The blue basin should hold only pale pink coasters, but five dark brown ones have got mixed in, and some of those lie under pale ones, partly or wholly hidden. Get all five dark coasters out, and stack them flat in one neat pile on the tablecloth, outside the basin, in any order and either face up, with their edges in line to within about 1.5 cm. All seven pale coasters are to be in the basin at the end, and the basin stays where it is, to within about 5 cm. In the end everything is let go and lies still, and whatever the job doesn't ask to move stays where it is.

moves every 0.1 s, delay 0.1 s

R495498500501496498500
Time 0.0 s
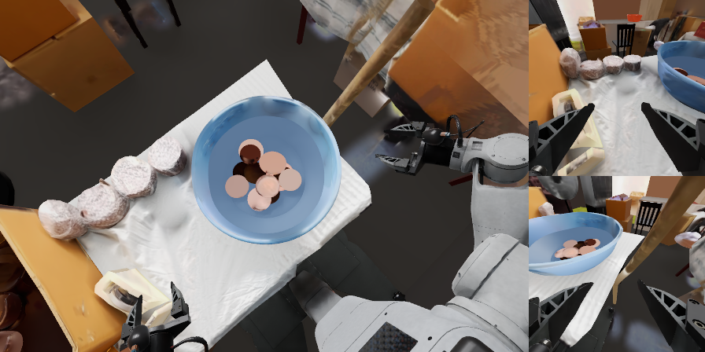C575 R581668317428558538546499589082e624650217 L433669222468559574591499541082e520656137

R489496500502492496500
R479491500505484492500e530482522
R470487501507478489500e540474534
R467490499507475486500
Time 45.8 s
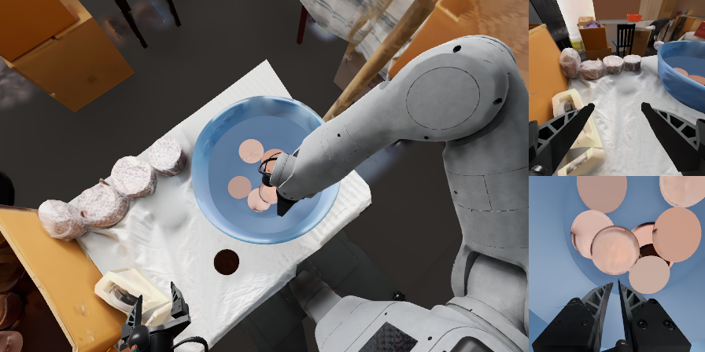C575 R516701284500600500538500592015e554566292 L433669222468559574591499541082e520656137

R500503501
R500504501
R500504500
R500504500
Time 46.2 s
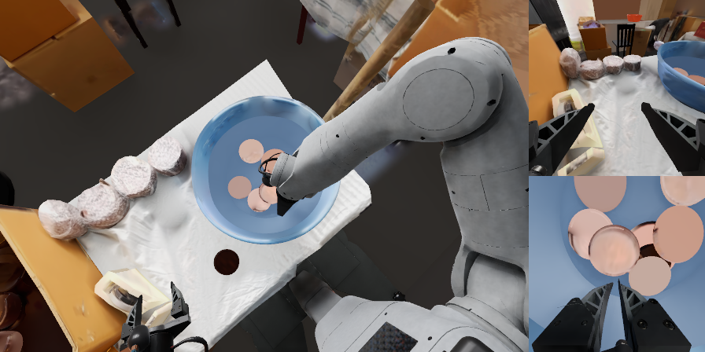C575 R516702284500600500538500592015e554567293 L433669222468559574591499541082e520656137

R500504501
R500503501
hold
hold
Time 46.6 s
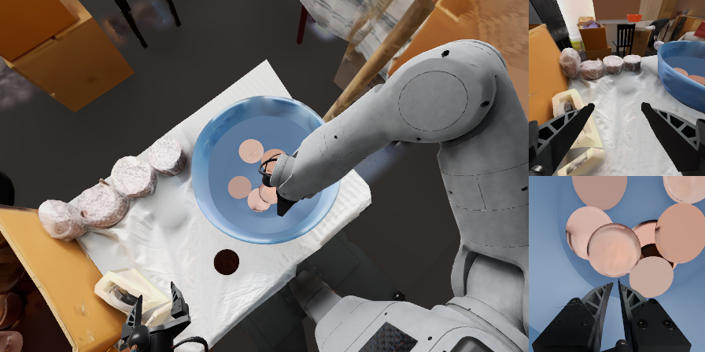C575 R516704284500600500538500592015e554568293 L433669222468559574591499541082e520656137

hold
R494500503
R487500505
R480500508
R476500509
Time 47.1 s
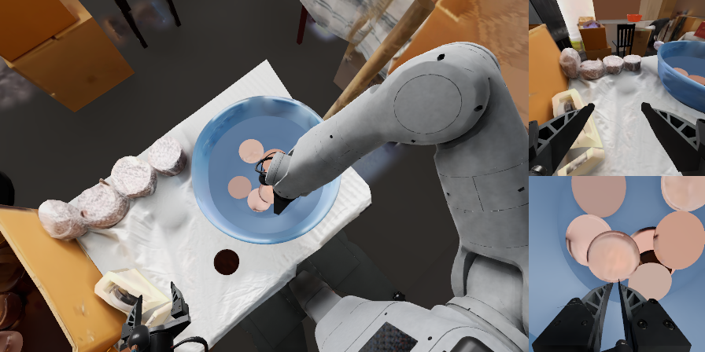C575 R513704286501600500538500592015e552569292 L433669222468559574591499541082e520656137

R474500510
R474500510
R475500510
R475500510
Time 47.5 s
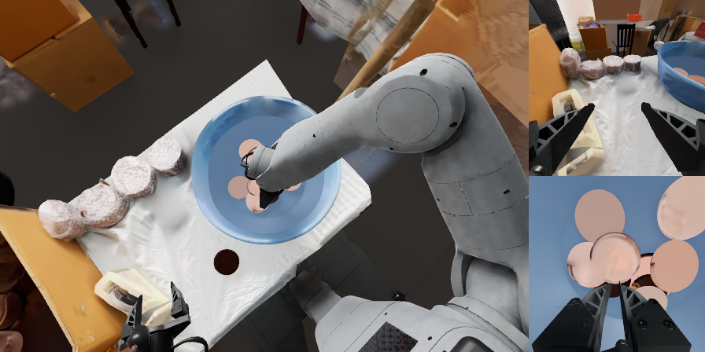C575 R503704290501600500538500592015e548572291 L433669222468559574591499541082e520656137

R478495508
R481489507
R493481504500496501500
R503475502500492501500
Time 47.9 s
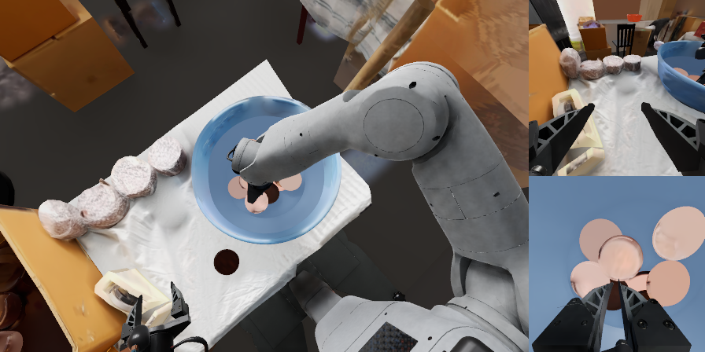C575 R496701293500600500537500593015e545572289 L433669222468559574591499541082e520656137

R514478503500479500500e513478500
R518483505500468500500e516481502
R524489506500467499500
R523492505500467499500
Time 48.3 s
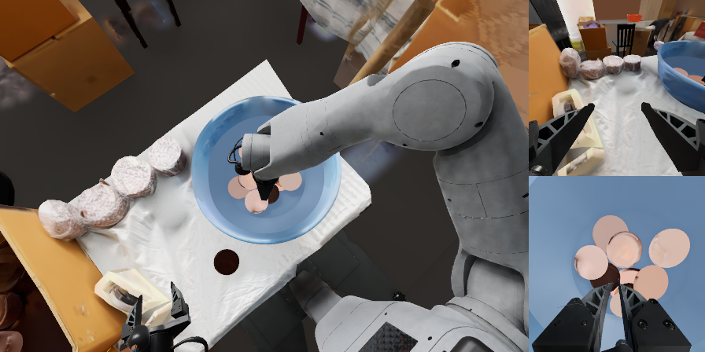C575 R501693295500600500501500600015e550565290 L433669222468559574591499541082e520656137

R521495504499471500500
R518496504499476500500
R513498503500485499500
R508499501500492500500e507499503
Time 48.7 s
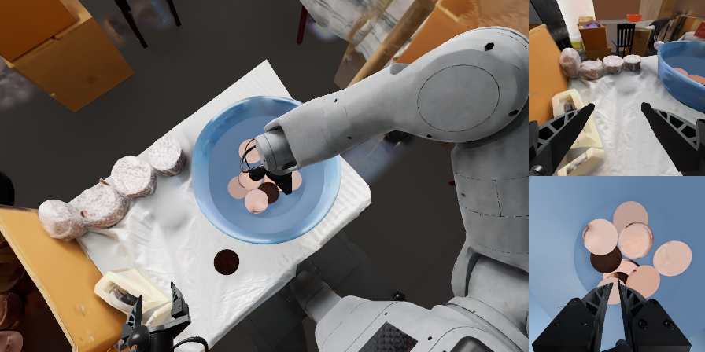C575 R509691297500600500462500592015e555561290 L433669222468559574591499541082e520656137

R503500501500496500500e506501504
R501500499
hold
hold
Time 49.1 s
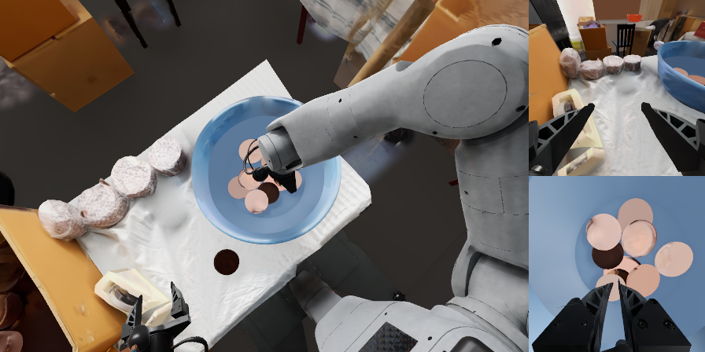C575 R510691297500600500457500590015e556561291 L433669222468559574591499541082e520656137

hold
R496503495502504499540
R492507490504507498540
R488512483505508497540
R487514482505510497534
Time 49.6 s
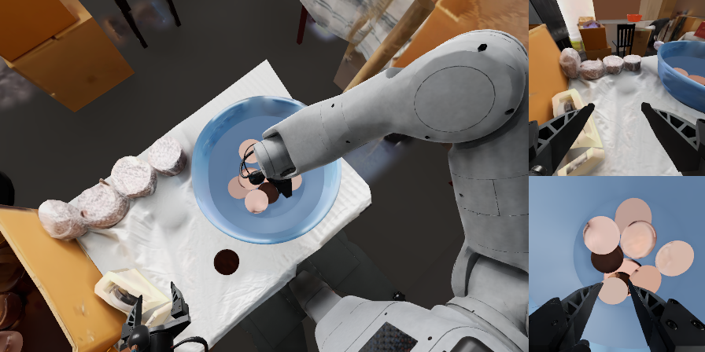C575 R508693295503600504464497593055e553563290 L433669222468559574591499541082e520656137

R487516482505511496521
R488518485506512496507
R492517490505507498500
R498515496503503499500
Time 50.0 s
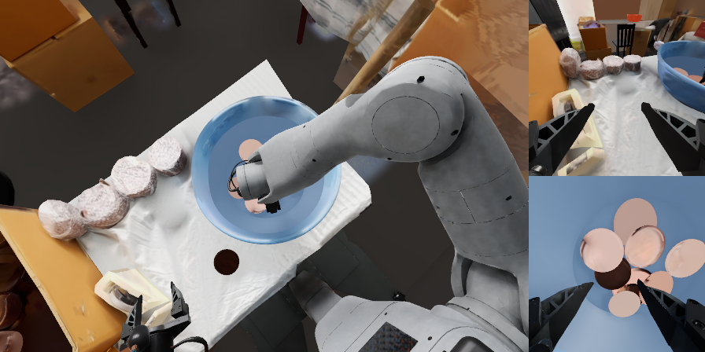C575 R503700289509599512479490597081e544569287 L433669222468559574591499541082e520656137

R500509500e490504494
R500503500e493499494
R499499502
R499499502
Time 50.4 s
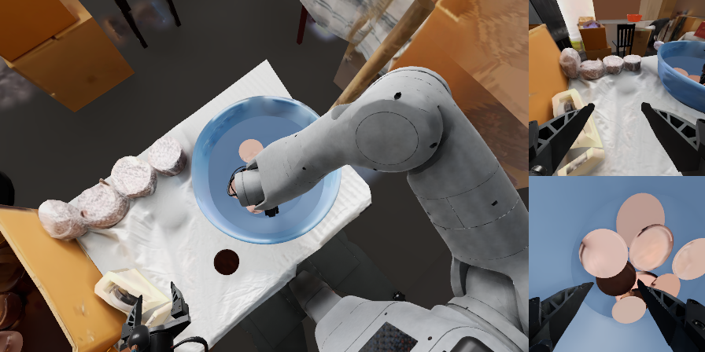C575 R503703288510599513481489598081e540572285 L433669222468559574591499541082e520656137

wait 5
R500502500497498499500
R500503500495495498500
R501504502495494498500
R501505501494494498500e494502495
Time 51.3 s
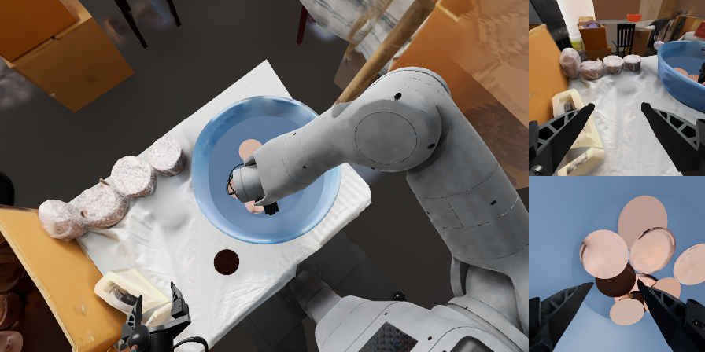C575 R503703288511599509476494597081e540572285 L433669222468559574591499541082e520656137

R501503501497497498500e492499493
R500502504
R500503502
R502504500
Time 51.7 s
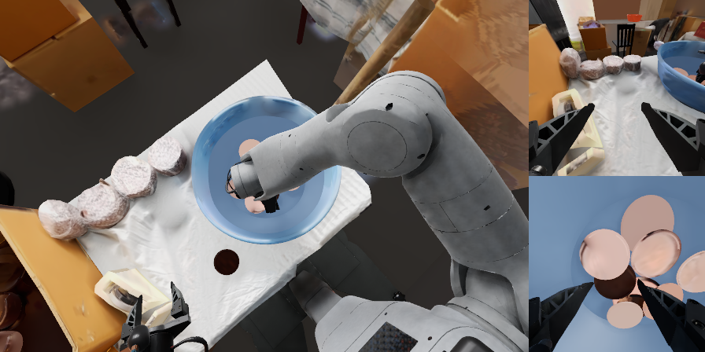C575 R503705289512599506472498596081e538573284 L433669222468559574591499541082e520656137

R502504499
R501505500e494500495
R501505500e493500494
R501503501
